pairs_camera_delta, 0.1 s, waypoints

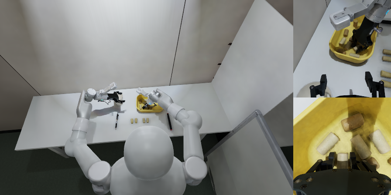R -16 78 1411, -30 33 90, 64 -63 44, 26. L -196 -1 1268, 76 5 65, 38 77 -50, 71. Camera 1248, -1 -55 -84

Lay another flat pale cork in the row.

R: position x=+1 y=+0 z=+2 rotation rx=-0.3 ry=+0.1 rz=+0.0 grip=-26 | L: position x=+0 y=+0 z=+1
